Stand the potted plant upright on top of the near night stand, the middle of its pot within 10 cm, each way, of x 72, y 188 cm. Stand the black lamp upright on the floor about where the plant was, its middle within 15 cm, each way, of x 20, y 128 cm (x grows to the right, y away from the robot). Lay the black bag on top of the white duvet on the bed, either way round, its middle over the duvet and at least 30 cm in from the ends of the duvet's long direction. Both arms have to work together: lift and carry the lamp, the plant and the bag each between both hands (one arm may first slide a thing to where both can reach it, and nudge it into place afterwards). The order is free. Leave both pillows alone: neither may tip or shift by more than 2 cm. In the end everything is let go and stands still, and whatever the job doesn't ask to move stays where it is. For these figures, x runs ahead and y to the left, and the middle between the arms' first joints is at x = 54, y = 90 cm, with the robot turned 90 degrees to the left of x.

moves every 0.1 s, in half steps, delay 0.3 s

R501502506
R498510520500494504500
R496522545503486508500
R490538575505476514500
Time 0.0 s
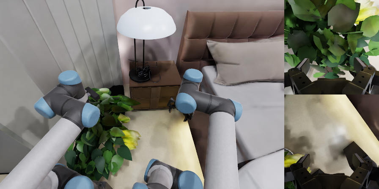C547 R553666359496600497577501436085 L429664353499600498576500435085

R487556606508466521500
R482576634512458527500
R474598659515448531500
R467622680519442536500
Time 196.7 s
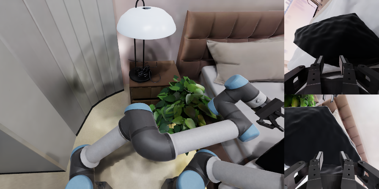C547 R701626243504524597541411520035 L659631322576542450440575472032

L483490530498492502500
L461478564494482503500
L433462606490470505500
L399448649486456505500
L360434687481444508500
L381446655484452505500
L349438674480444504500
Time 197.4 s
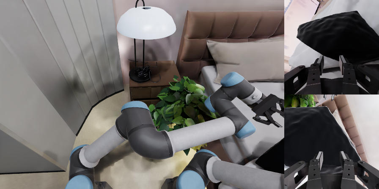C547 R700626243504524597541411520035 L655628329578542454441574467032

L312434689476436502500
L341448652480448502500
L296442672474436500500
L344458624480452500500
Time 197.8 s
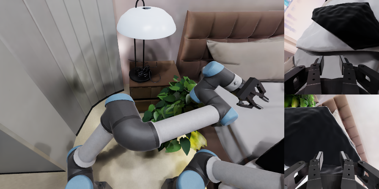C547 R700626243504524597541411520035 L639621350586541469448569450032

L292454645476440498500
L238452655469428493500
L278462626475440494500
L226462630469428489500
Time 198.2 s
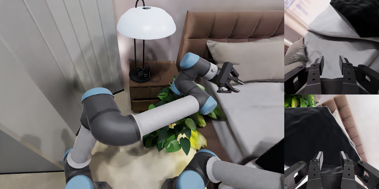C547 R700626243504524597541411520035 L615614371591540489464563431032

L293474590477446492500
L239478593473434486500
L301486566479450488500
L243490567474436482500
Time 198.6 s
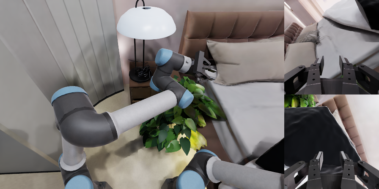C547 R700626243504524597541411520035 L586609387592537510487555417032

L301494545481452486500
L243500542474438480500
L197510528472428474500
L249510520476440478500
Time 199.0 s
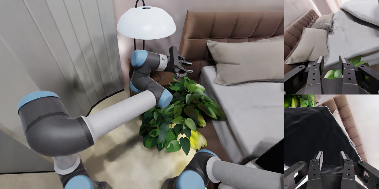C547 R700626243504524597541411520035 L558607396590534528511546412032

L215520505475434472500
L293518498482452477500
L264528482481444472500
L244538466481440468500
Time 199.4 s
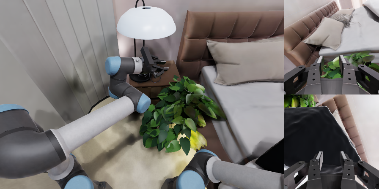C547 R700626243504524597541411520035 L526608400583530548537535414032

L293534470484450473500
L279542455483446469500
L283548447485448467500
L284552439487448467500
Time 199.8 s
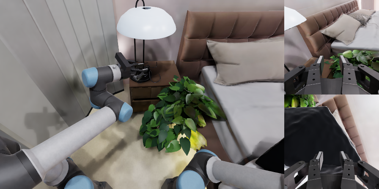C547 R700626243504524597541411520035 L498611398573525564560523423032

L300554435489450467500
L332548440492458473500
L377538452494468478500
L421526469497480486500
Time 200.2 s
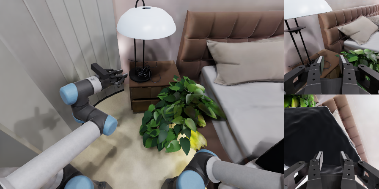C547 R700626243504524597541411520035 L475615392562521575575511435032

L456516482497488492500
L477508492500494496500
L490504497
L496502498
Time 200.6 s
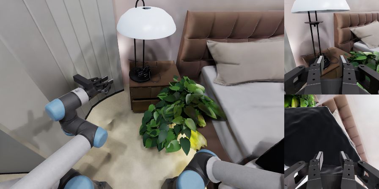C547 R700626243504524597541411520035 L458620386552518583585502447032

hold
hold
hold
hold
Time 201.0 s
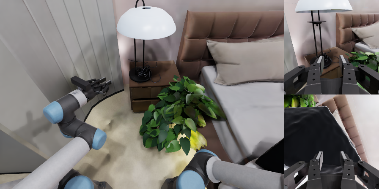C547 R700626243504524597541411520035 L457621385552518584585501448032

hold
L507500511498502502500
L520500540495504506500
L537502583487506513500
L556510636482508520500
L570522687474512528500
L580544730469514533500
L563542689474512526500
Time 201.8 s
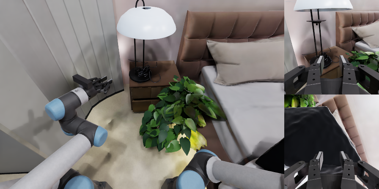C547 R700626243504524597541411520035 L459621389552520583585502447032

L562564709470514527500
L560590724468516527500
L546578679474514520500
L543600693472516521500
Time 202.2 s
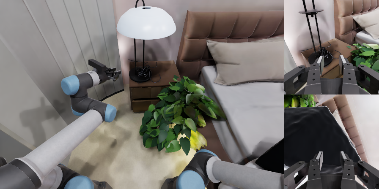C547 R700626243504524597541411520035 L468625415553537577581505442032

L535616694472516519500
L529630692471516517500
L521628675473516514500
L514608635479512512500
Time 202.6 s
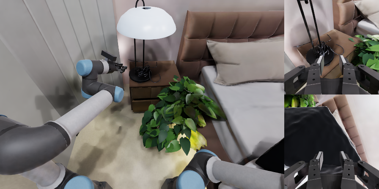C547 R700626243504524597541411520035 L474635438553551568577505436032

L508576590485508507500
L503548554490504505500
L500526528494502503500
L499514514
